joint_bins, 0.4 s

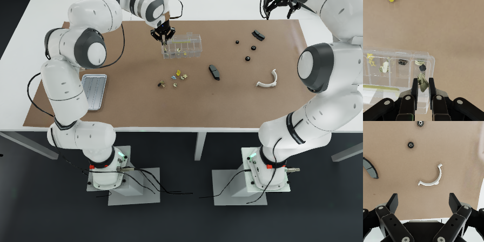R joints -1 -5 1 -99 -3 91 4, 520 -410 337, -6 -6 -100, -3 -100 6, 87. L joints -6 26 -28 -93 15 117 135, 614 124 116, 3 2 -100, -17 99 1, 18. Camera -302 3 987, 43 2 -90, 1 -100 -2

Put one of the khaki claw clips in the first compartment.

128 128 128 128 128 128 128 255 129 135 128 131 131 132 131 0
